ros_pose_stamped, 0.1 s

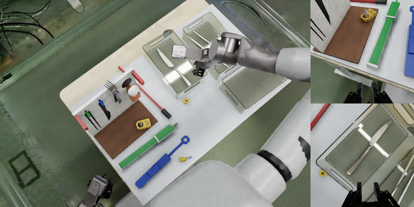R 388 -407 117, 31 3 -95, 62 -77 17, 24. L 281 123 62, 32 -68 -66, -93 -36 -8, 20. Camera 109 34 1206, 23 -20 -95, -64 -77 0
right_pose: {position: {x: 0.3878, y: -0.4067, z: 0.1172}, orientation: {x: 0.928, y: 0.338, z: 0.153, w: 0.037}}
right_gripper: {position: 0.0244}
left_pose: {position: {x: 0.2808, y: 0.1228, z: 0.0624}, orientation: {x: 0.741, y: -0.531, z: 0.359, w: 0.201}}
left_gripper: {position: 0.0199}

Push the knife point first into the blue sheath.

right_pose: {position: {x: 0.3884, y: -0.3997, z: 0.1151}, orientation: {x: 0.953, y: 0.261, z: 0.150, w: 0.027}}
right_gripper: {position: 0.0247}
left_pose: {position: {x: 0.2568, y: 0.1122, z: 0.0585}, orientation: {x: 0.727, y: -0.560, z: 0.333, w: 0.216}}
left_gripper: {position: 0.0200}
